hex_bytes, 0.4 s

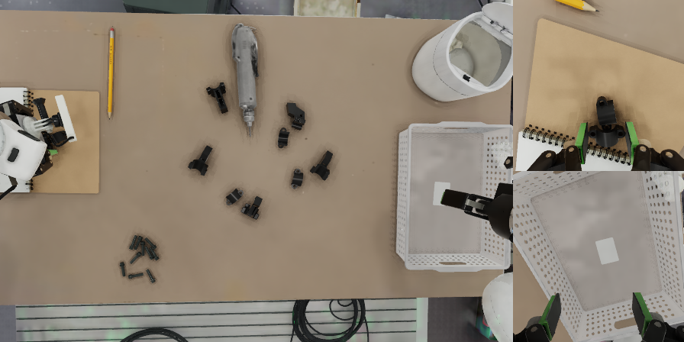R 424 676 -95, 0 100 0, 95 0 -30, 83. L -376 783 25, 1 100 0, 33 0 -94, 44. Camera 803, 6 100 -5, 100 -6 0

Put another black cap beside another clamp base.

8008008008008008000028028045D3800800800F5D
